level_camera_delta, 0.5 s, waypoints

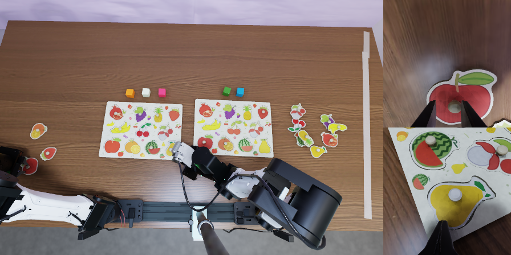R -37 776 125, -70 61 37, 46 -2 89, 0. L -571 770 84, -2 100 -3, 18 3 98, 23. Camera 795, 1 96 29, 100 -1 0

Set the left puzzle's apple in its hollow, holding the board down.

R510515492495500493500 L502504504502501498501
